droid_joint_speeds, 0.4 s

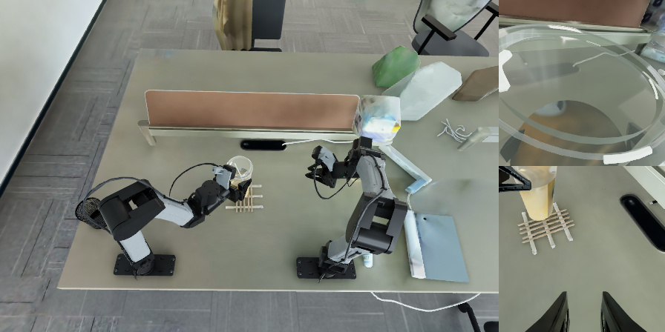R joints -16 87 63 -60 -51 -81, 297 -256 171, 27 74 -62, 93 -36 -2, 27. L joints -52 99 29 56 -12 -18, 295 -7 126, 75 -62 -23, -57 -79 24, 76. Camera -180 -26 992, 52 -1 -86, 1 -100 2

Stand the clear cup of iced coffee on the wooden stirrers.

[0.00, 0.00, 0.00, 0.00, 0.00, 0.00, 0.71, 0.01, 0.05, -0.02, 0.08, 0.02, 0.00, 0.26]
